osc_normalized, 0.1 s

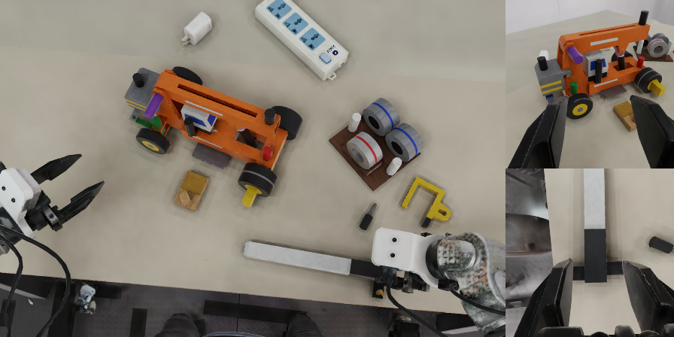R 229 -172 70, 2 50 -87, 100 -2 1, 36. L 275 255 161, 76 -62 -20, -63 -77 -1, 48. Camera 60 -6 935, 32 5 -95, 15 -99 0

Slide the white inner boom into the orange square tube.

[-0.002, -0.002, -0.002, 0.000, 0.000, 0.000, 0.09, 0.000, 0.000, 0.000, 0.005, -0.001, 0.001, -0.17]
